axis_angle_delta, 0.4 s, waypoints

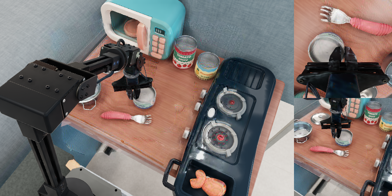R 304 48 42, -1 0 -100, -65 76 1, 5. Camera 22 -170 610, 44 27 -86, 53 -85 0

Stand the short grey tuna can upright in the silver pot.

position: 0.2 0.0 1.7; rotation: 0.27 -0.92 0.28 1.7; gripper: 0.0
